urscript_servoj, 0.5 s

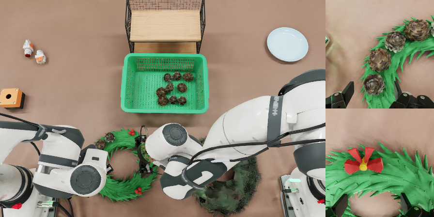R joints 68 34 14 -123 17 180 141, 91 124 32, -7 41 -91, -98 -18 0, 89. L joints -87 -14 -2 -172 13 146 -136, 20 269 66, 13 18 -98, 59 -80 -8, 72. Camera -83 5 1051, 36 1 -93, -1 -100 -2
servoj([1.1896, 0.5850, 0.2359, -2.1528, 0.3002, 3.1404, 2.4654]) # right
rq_move(0) # right
servoj([-1.5142, -0.2370, -0.0426, -2.9934, 0.2231, 2.5536, -2.3769]) # left
rq_move(48) # left

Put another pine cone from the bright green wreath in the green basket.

servoj([1.1989, 0.6199, 0.2256, -2.1355, 0.2923, 3.1409, 2.4613]) # right
servoj([-1.5142, -0.2286, -0.0432, -2.9934, 0.2278, 2.5601, -2.3880]) # left
rq_move(60) # left
